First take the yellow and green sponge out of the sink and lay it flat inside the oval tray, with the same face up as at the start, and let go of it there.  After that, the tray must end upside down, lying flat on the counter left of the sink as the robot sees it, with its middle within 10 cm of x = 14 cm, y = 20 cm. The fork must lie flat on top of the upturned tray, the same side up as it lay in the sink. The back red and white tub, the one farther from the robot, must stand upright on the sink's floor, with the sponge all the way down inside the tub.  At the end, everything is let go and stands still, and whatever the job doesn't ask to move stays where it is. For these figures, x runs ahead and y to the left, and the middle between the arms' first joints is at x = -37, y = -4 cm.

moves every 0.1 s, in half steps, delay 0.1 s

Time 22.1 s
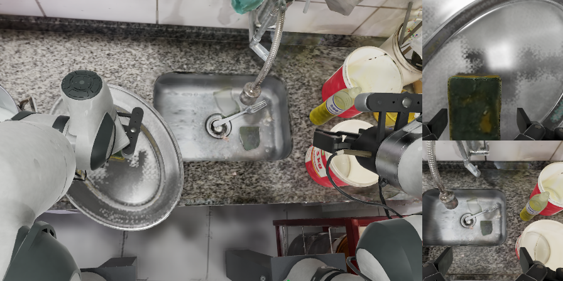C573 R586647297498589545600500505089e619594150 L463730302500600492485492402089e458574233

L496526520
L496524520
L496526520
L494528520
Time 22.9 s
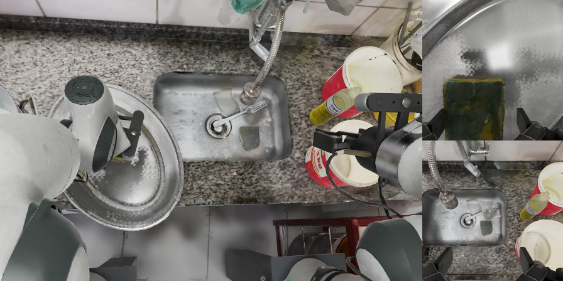C573 R586647297498589545600500505089e619594150 L463735302500600492485492402089e458576238

L494510520
L494510520
L494508516
L495508510
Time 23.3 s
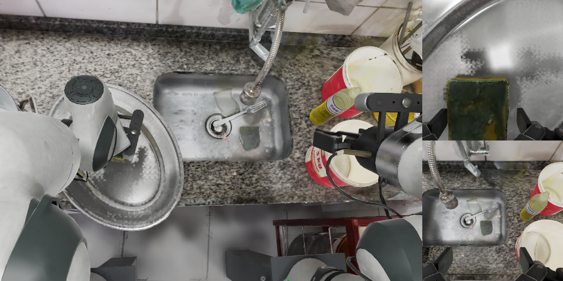C573 R586647297498589545600500505089e619594150 L463736303500600493484493401089e458576239

L497504506
hold
hold
hold
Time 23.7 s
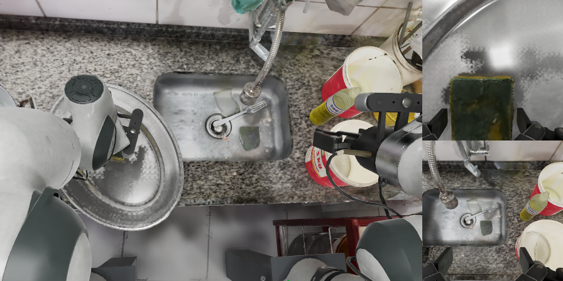C573 R586647297498589545600500505089e619594150 L463737305500600493484494402089e458577241

hold
hold
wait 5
L500496498500498500460
L500496498500498500460
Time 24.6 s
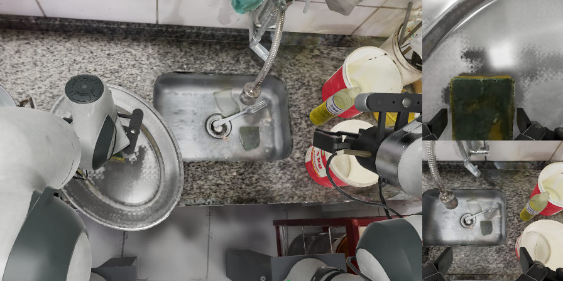C573 R586647297498589545600500505089e619594150 L463737305500600494483494402088e458577241

L500496498500498500460
L500496498500500500460
L500496498500500500460
L500498496500500500460
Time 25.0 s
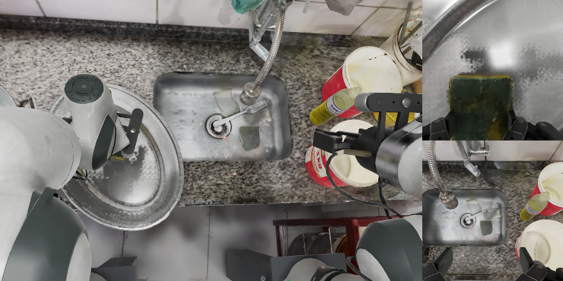C573 R586647297498589545600500505089e619594150 L463737305500600494483494402065e458577240

L500498496500500500460
L500498496500500500460
L500498496
L500498496
L500498496
L500500496
hold
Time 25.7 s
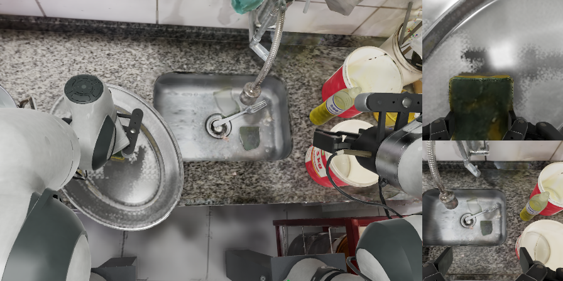C573 R586647297498589545600500505089e619594150 L463736305500600494483494402065e458577240

R506492505504500500460 L502488498
R509484511506500501460 L502476500
R522464524516500502460 L504448500
R537444538524500500470 L508424497
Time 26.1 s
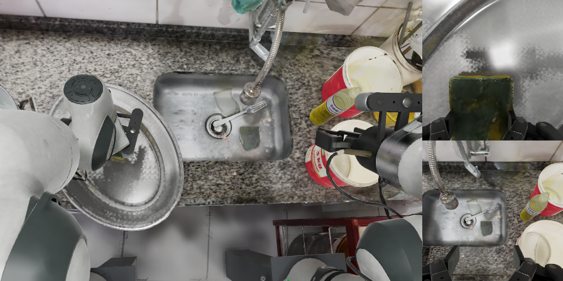C573 R586646297498589546600500505070e619595150 L463735305500600494483494402065e458576238

R555420552534500501481 L531410491
R569404559540500500491 L554404485
R565412553536498498500 L578426479
R558426544532498497500 L595452475
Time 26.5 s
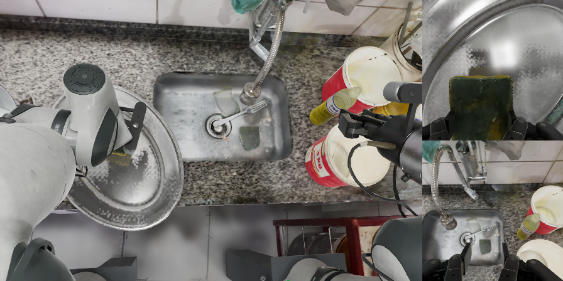C573 R591636305496580559600502505045e618596149 L466724305499600495483495402065e459572229

R547440535526498497500 L597476473
R535456528518500496500 L599492475
R528468519515500495500 L599498477496496498490
R525474516513500495500 L600500480496496498490
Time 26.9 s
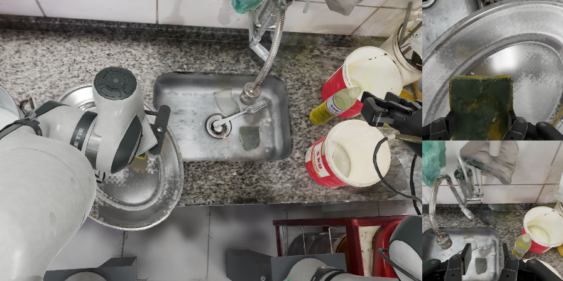C573 R597627310495573569600502505045e617597148 L480719302499600496482496402065e461570222

R521480512509500495500 L576500485496496498490
R519486508506498497500 L577500489496496498490
R518492506504498496500 L583500492496496498490
R516492504 L597500491496496498490
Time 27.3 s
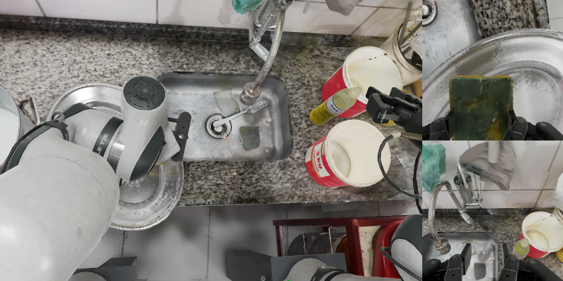C573 R598625311495571571600502505045e617597147 L491719299499600496483496402065e463570222

R514494503 L583500496494496497490
R512494503 L589502497494498497490
R512494503 L593506497494496497490
R508496501 L603508496494496497490
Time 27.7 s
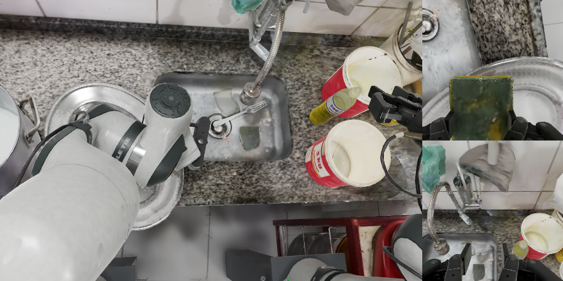C573 R599625311495570571600501506045e617598147 L502717297499600497483497402065e465570221

R506498501 L587512496492498497490
L589512497492498497490
L593512497492498497490
L605512496492496497490
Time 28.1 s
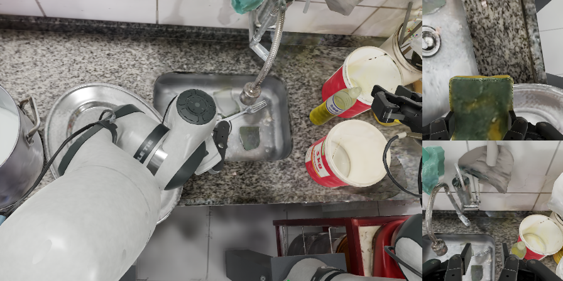C573 R600624311496569572600500506045e617598147 L513717295499600497483497401065e468571222

L589512497492498499490
L591512497492498499490
L595514497492498499490
L603512496494498499490
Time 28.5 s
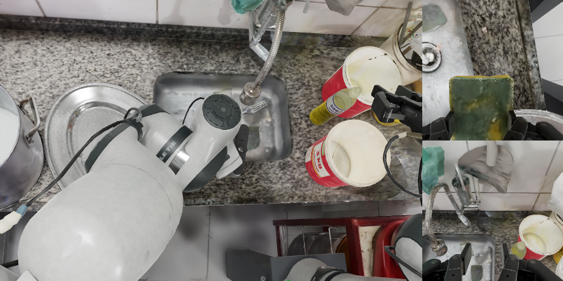C573 R600624311496569572600500506045e617598147 L525717293500600497484497401065e471572225

L587514498494498501490
L589514499494498501490
L593514499494498501490
L603514498494500501490
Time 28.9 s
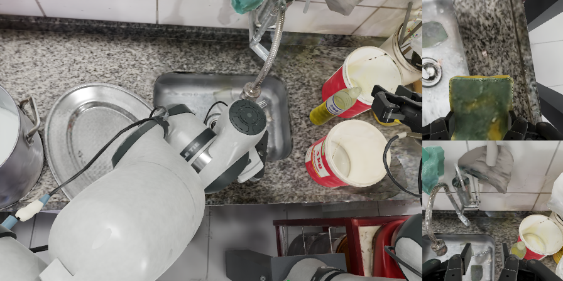C573 R600624311496569572600500506045e617598147 L537716291501600496484497401065e474573227

L587514498494500501490
L589522497494500501490
L593528499494498501490
L593530499494498501490
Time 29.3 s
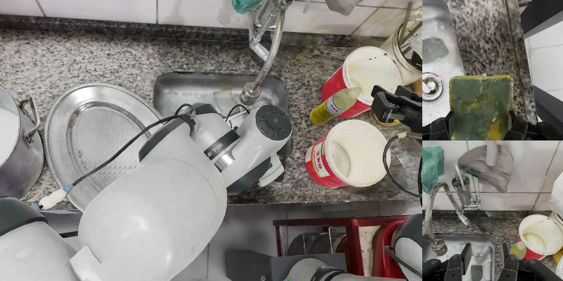C573 R600625311496569572600500506045e617598147 L548716289501600496484497401065e478576230

L589554499494498501490
L578570500494498501490
L562574502494498501490
L547578509
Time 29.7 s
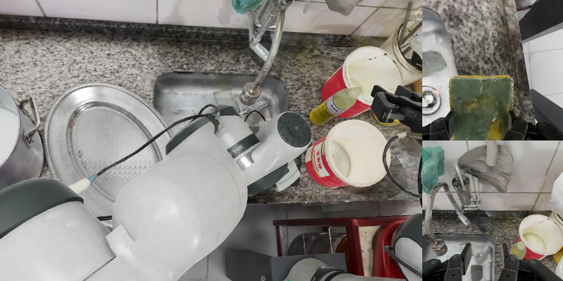C573 R600625311496569572600500506045e617598147 L558721287500600496484496401065e483579235

L535574515
L528568519
L524560518
L525552516
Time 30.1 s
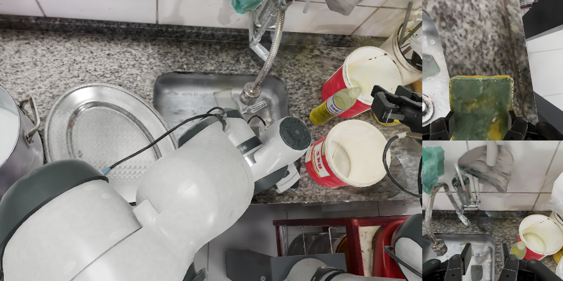C573 R600625311496569572600500506045e617598147 L560729287499600494484494401065e487584240

L525544514
L525540512
L525538512
L523538512
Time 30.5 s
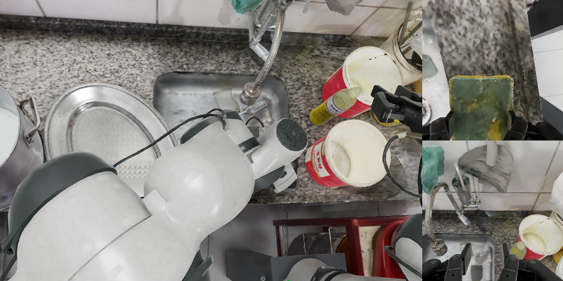C573 R600625311496569572600500506045e617598147 L560733287499600494484494401065e489586242

L523540514
L521536514
Re510500501 L521530514
Re510500501 L521524512
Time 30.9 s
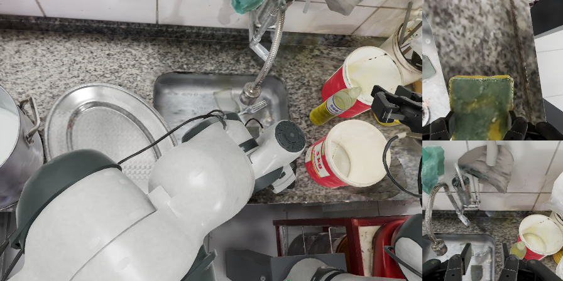C573 R600625311496569572600500506045e617598147 L560735287499600494484494401065e490587243

L521520512
L521520512
R496500500 L519520510
R494500499 L513516507
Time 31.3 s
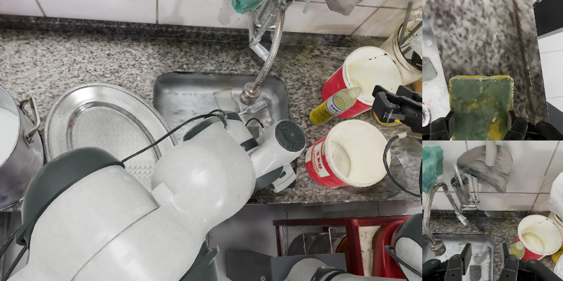C573 R600625312496569572600499506045e617598147 L562736288500600494485494401065e491588244

R494500499 L508510505
R496500500 L502502502
hold
L498494500
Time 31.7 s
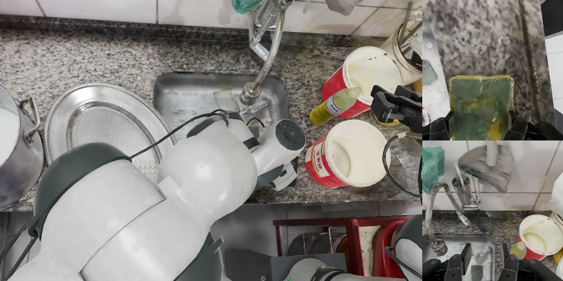C573 R599625312496569572600500506045e618598148 L563739289500600493485494401065e492590246

L496494500
L496494498
L496494498
L496494498
L496494498
L496494498
L496494498
L496496498
L494496495
L494498495500502502518
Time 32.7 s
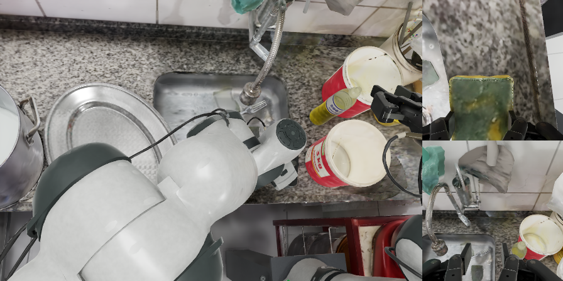C573 R599625312495569572600500506045e619598148 L564738289501600494485494401065e492590246

L494500495500502502518
L494490495500500502518
L496482496500500502518
L492456497500500500509
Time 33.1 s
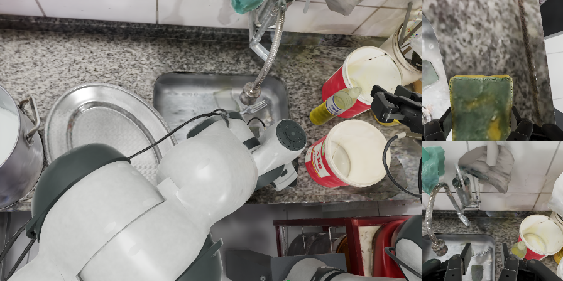C573 R599625312495569572600500506045e619598148 L563738289500600494485494401078e492590245

L490436497
L478410494
L469390489
L459392488
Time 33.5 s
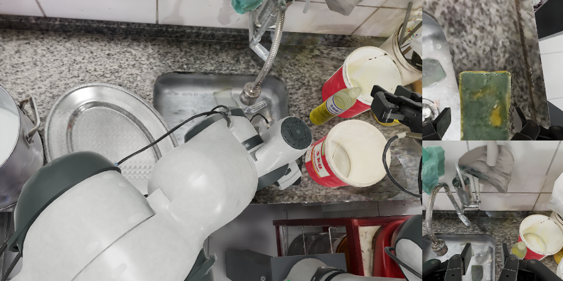C573 R599625312495569572600500506045e619598148 L563730290500600496485496401083e489586242

L453400487494502499500
L457426486494504499500
L465450485494504499500
L479474484492504499500
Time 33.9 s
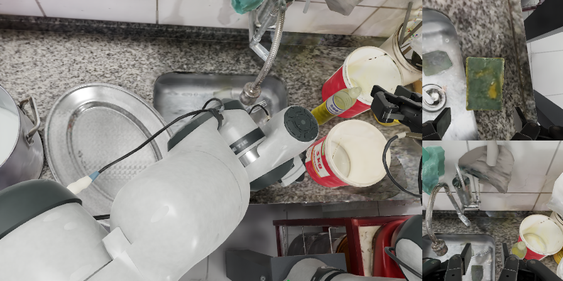C573 R599625312495569572600500506045e619598148 L557715290500600497486497401083e482578233

L489492485492504499500
L497500488492504497500
L501502490492504497500
L503502492492504497500
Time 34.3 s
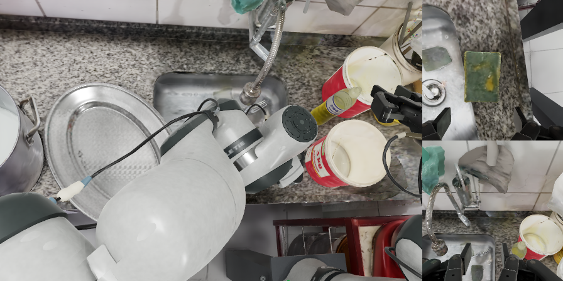C573 R599625312495569572600500506045e619598148 L555713289499600497487497401083e480576231

L503500494492504497500
L502500496494504497500
hold
hold
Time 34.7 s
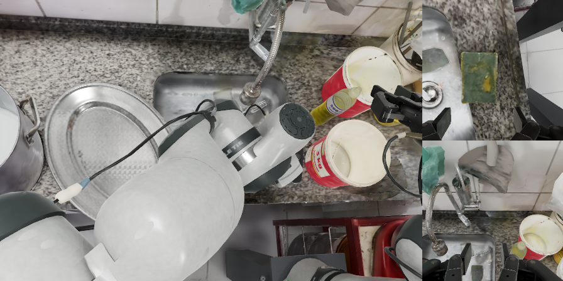C573 R599625312496569572600500506045e618598148 L555713288500600494485495401083e480576231

hold
hold
hold
L504500502
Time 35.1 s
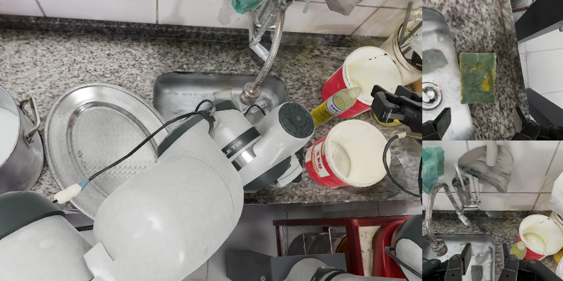C573 R600625312496569572600500506045e618598148 L555713288500600494484494401083e480576231

L502500504
L502500504
L500504502500504502500e504502504
L492510495497516508500e508506505
L479518488496536516500e515508508
L468528483494556525500e525514510
L453536483493574533500e535518513
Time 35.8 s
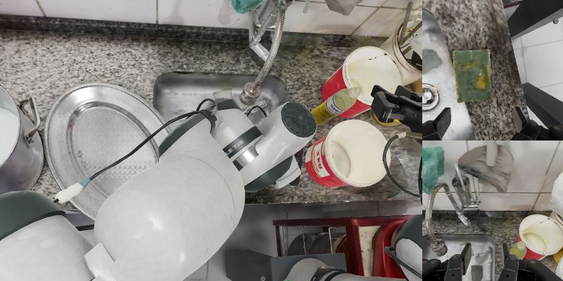C573 R600625312496569572600500506045e618598148 L553713286496600491475491404083e480577231

L441538488490588541500e545524516
L428536497485598549500e553528515
L419528510481602554500e557530514
L415516524478602556500e561532510
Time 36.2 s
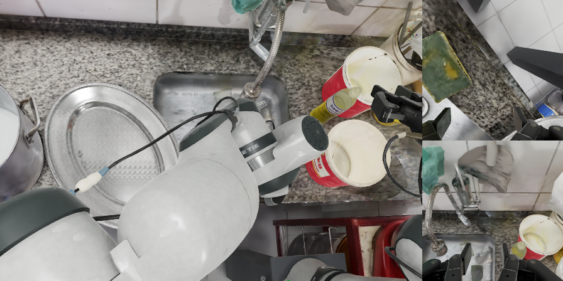C573 R600625312496569572600500506045e618598148 L543717282472595491440475424083e485579232

L418502536476600558500e562532506
L423490547476592560500e560532502
L433480552478582558500e559530498
L447476553481570552500e553528495
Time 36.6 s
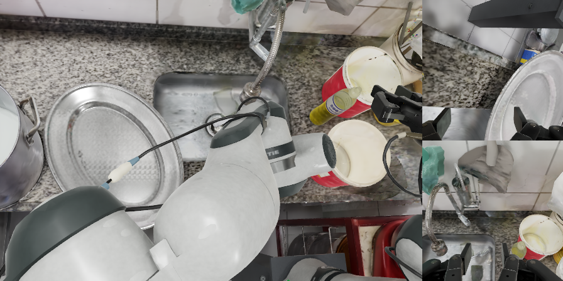C573 R600625312496569572600500506045e618598148 L529717284443582500423447464083e492582232

L461476548486554543500e545524494
L478482540491538531500e535520495
L489490531498524520500e524514498
L497496526501514510500
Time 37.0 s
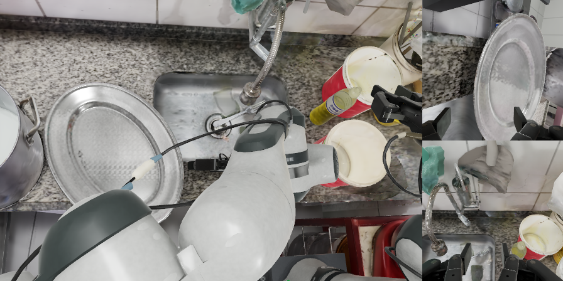C573 R599625312496569572600500506045e618598148 L523713288429570508429430489083e497584232

L500500522503510506500
L502500520504508504500
L502500520506508505500
L502502518506508505500
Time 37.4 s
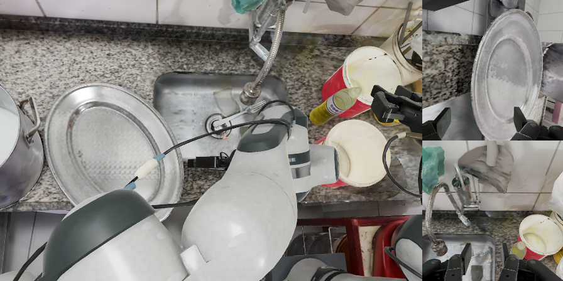C573 R599625312496569572600500506045e618598148 L522713289428569510431429492083e497585232

L503502514504506504500
L503504508
L502502504
hold
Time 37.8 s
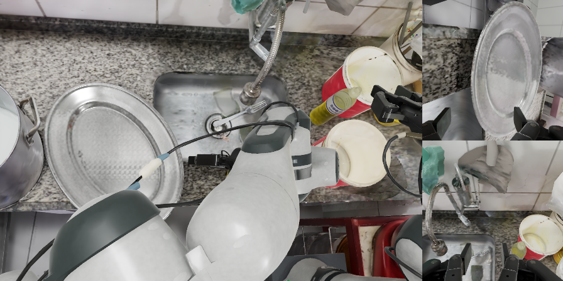C573 R599625312496569572600500506045e618598147 L522713291427567513432427492083e498586232

hold
hold
hold
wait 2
L498504498500500498460
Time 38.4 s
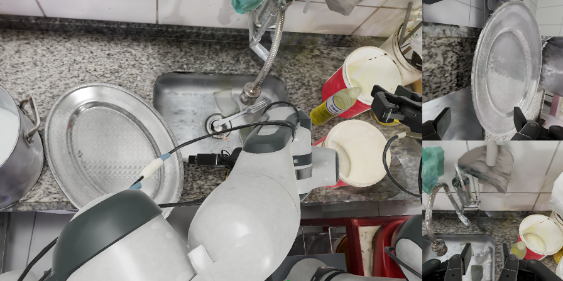C573 R599625312496569572600500506045e618598147 L523713291427567513432427492083e499586232

L496508500500500498460
L490518499500500498461
L484530500500500498470
L476548502500500498480
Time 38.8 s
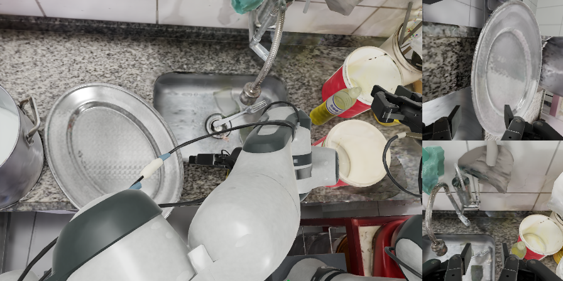C573 R599625312496569572600500506045e618598147 L522713292427567513432427492055e499586232

L470562501498500498490
L464572502
L462574502
L466566503501500494500
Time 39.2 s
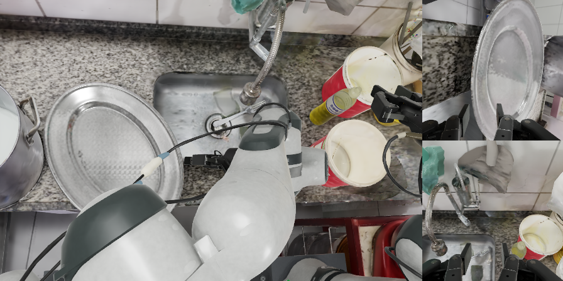C573 R599625312496569572600500506045e618598147 L518719292425565512434425494039e501588234

L468556501503498492500
L474544501505498492500
L478538500505498492500
L482532498505498492500
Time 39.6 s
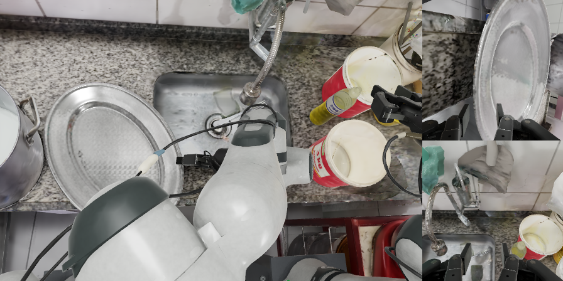C573 R599625312496569572600500506045e618598147 L513726293425565512434425495039e502590236

L484530496505498492500
L484530496505496492500
L484530496503496492500
L482530496503496492500
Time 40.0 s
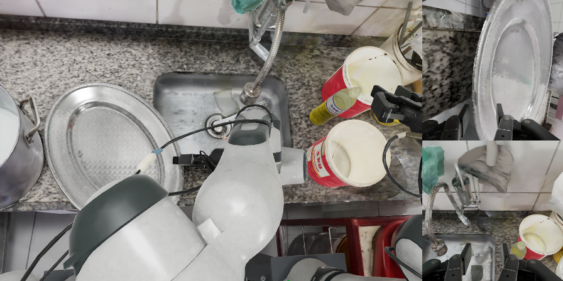C573 R599625311496569572600500506045e618598147 L511728294425565512434425495039e502591237

L486528497503498492500
L490524495505498492500
L495520493505498492500
L499518492505498492500
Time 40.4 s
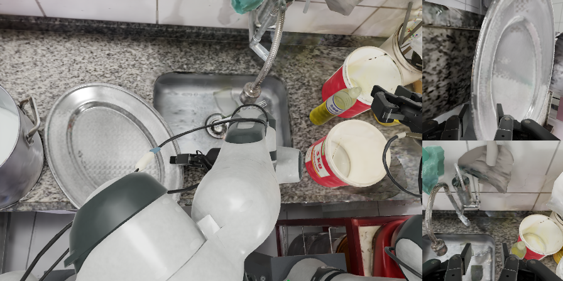C573 R599625311496569572600500506045e618598147 L509729294425565512434425495039e502591238

L499516492505498492500
L499516492505498492500
L497512494503498492500
L497506494
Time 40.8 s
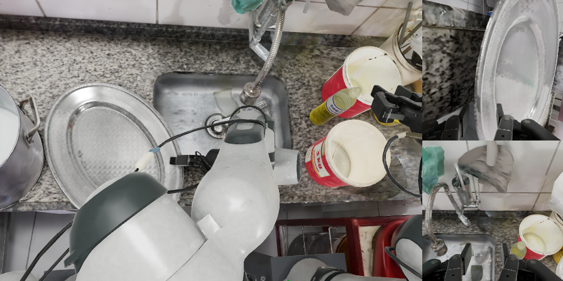C573 R600625311496569572600500506045e618598147 L510731294426566513433426494039e502591238

hold
L500494498
L502492498
L502492498
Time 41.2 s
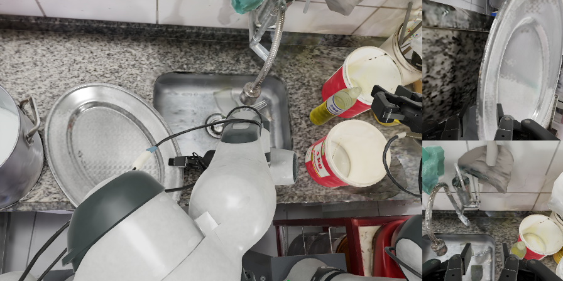C573 R600625311496569572600500506045e618598147 L509732293427567513432427493039e501591238

L502494498
hold
hold
hold
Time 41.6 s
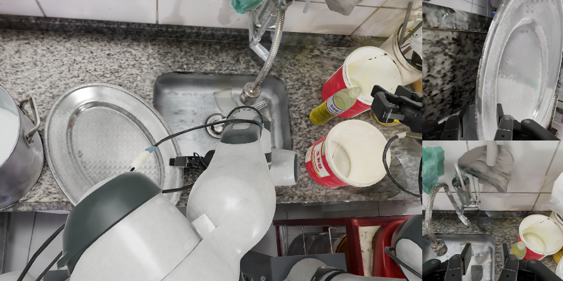C573 R600625311496569572600500506045e618598147 L510731293428568513431428493039e500590238

hold
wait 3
L500500502500500502460
L500500500500500502460
L500500500500500502463
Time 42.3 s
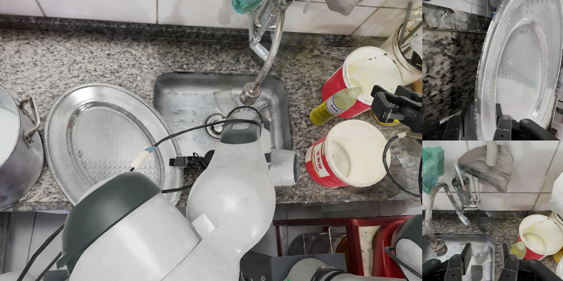C573 R600625311496569572600500506045e618598147 L509731293428568513431428493032e500590238

L500500500500500502474
L500500500500500502483
L500502500500500500484
L502490500500500500484
L502480500
L504452500
L506424501
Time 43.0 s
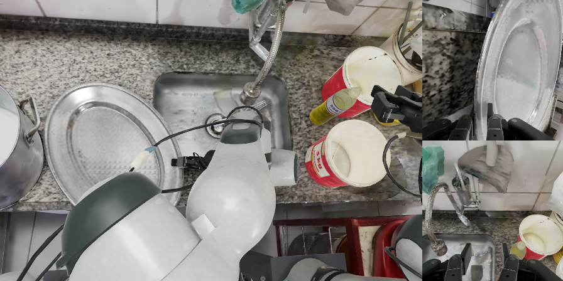C573 R600625311496569572600500506045e618598147 L509731293427567513431428493016e500589237

L506390499497500494490
L507366495495502485486
L499350486490504475488
L490342475487506467490
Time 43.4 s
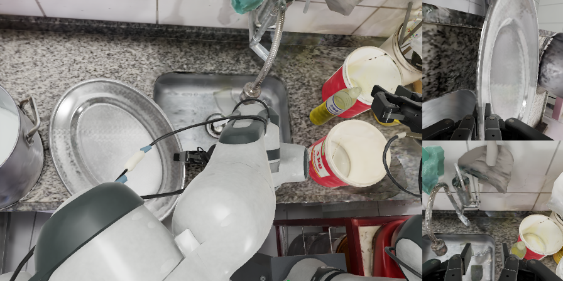C573 R600625311496569572600500506045e618598147 L510718295428568514431428491010e494584233

L479338466484508460491
L474340461482508454492
L472344459483510452493
L472348457485510448494
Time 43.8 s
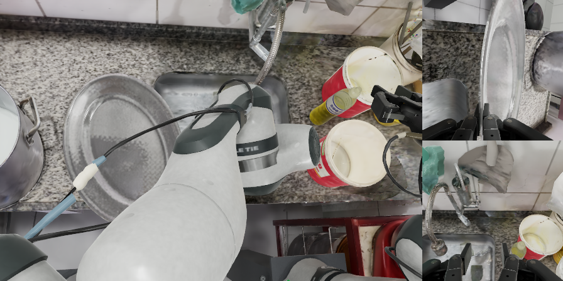C573 R600625311496569572600500506045e618598147 L509695294440579512420440496006e476572220

L474352457485510448494
L478356458485512448495
L480356460485512448495
L482356460485512448496
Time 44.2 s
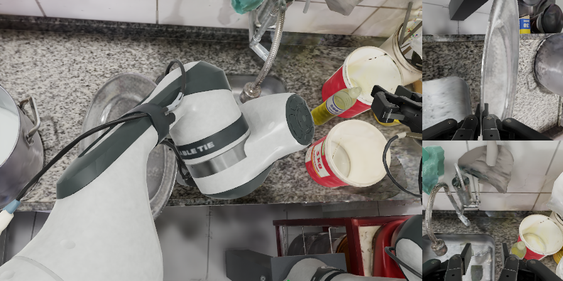C573 R600625311496569572600500506045e618598147 L505673291460591509409460501005e455568204

L480356462485512450496
L479354464487512452496
L483362468488512457496
L486370475490512461496
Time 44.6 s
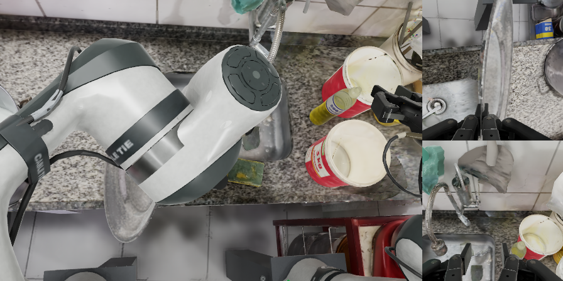C573 R600625311496569572600500506045e618598147 L502654287482598504402482506004e440570192

L494396481491510469496
L501420488492510475496
L507448493496486483496e478506504
L510466497497464490496e495500506
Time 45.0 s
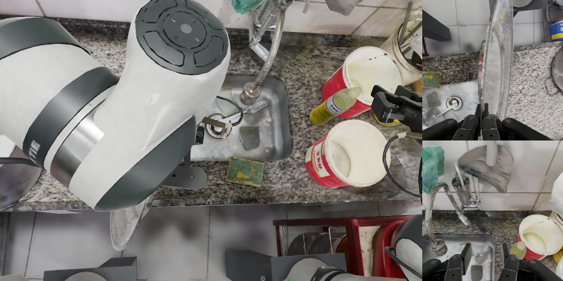C573 R600625311496569572600500506045e618598147 L499641285496600502400496508004e431573185

L514474497497422494496
L517476496497388494496
L514476497496366496496
L512478501498356496496
